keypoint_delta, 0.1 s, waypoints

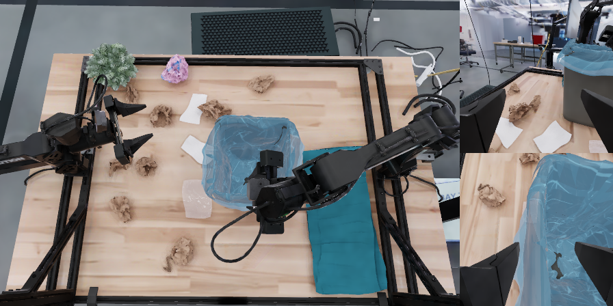R 56 809 178, -58 81 13, 2 -15 99, 60. L -212 821 366, 95 0 30, 30 -5 -95, 80. Camera 1019, 1 95 32, 100 -1 0

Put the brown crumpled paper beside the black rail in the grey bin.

R505484497499501490499498511
